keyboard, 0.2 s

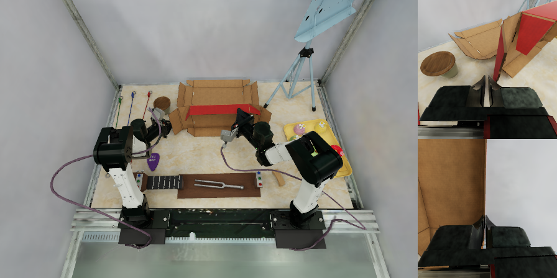R 95 788 586, -58 5 81, -1 -100 5, 3. L -213 886 600, 65 15 74, 76 -6 -65, 7. Camera 960, -4 87 50, 100 4 0

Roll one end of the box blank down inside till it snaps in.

R> x3 L> d17 s10 e2 z7
